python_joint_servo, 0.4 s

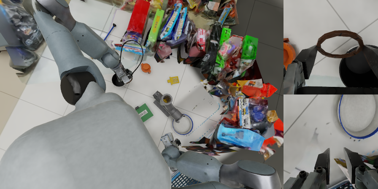R joints 23 69 -138 123 81 -19 53, 231 -212 139, 32 -3 -95, 94 -8 32, 23. L joints 108 0 -8 -116 -6 13 13, 166 321 147, 14 -25 -96, -99 -3 -13, 67. Camera 109 29 1191, 8 14 -99, 86 -51 0
right.servo_j([0.401, 1.196, -2.401, 2.146, 1.422, -0.336, 0.928])
right.gripper.move(0.023)
left.servo_j([1.881, 0.002, -0.147, -2.032, -0.098, 0.232, 0.226])
left.gripper.move(0.067)

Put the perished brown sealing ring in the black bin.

left.servo_j([1.898, 0.034, -0.125, -2.065, -0.077, 0.385, 0.270])
left.gripper.move(0.027)
